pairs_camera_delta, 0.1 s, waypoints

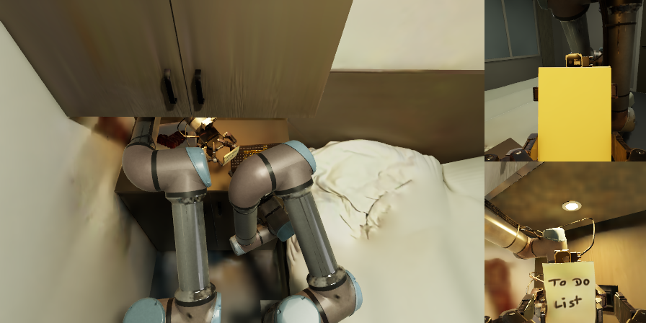R -12 14 1089, -58 -78 24, 80 -48 36, 88. L -50 -8 1141, 64 75 -18, -75 56 -34, 79. Camera 1088, 2 -57 -82

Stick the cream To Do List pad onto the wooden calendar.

R: position x=+0 y=+0 z=+1 rotation rx=-0.2 ry=+0.8 rz=-0.5 | L: position x=+5 y=+0 z=-10 rotation rx=-3.6 ry=+0.5 rz=+4.6 grip=-41
